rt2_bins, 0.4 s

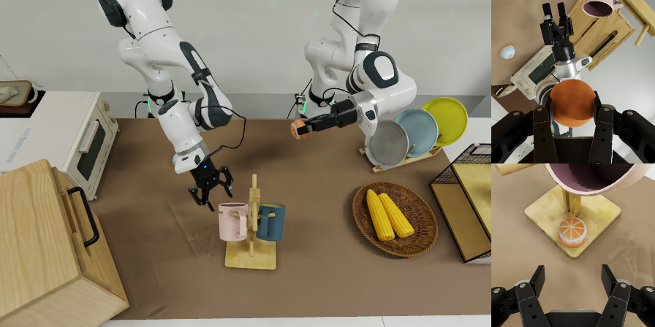R 644 -81 82, 48 42 -77, 64 -77 -2, 73. L 517 152 290, 25 -94 -23, 73 2 69, 47. Camera 1072 -31 892, -59 3 -81, 2 100 2

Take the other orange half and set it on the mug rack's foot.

0 102 114 154 149 143 123 42 129 113 129 113 126 129 234
